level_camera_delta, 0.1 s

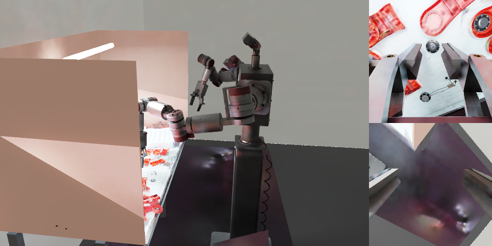R 70 709 2251, -31 95 5, -50 -20 84, 82. L -247 823 1566, -6 100 5, 61 0 79, 29. Camera 863, 0 34 94, 100 0 0

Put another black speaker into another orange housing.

R500500500 L500504501500500500501
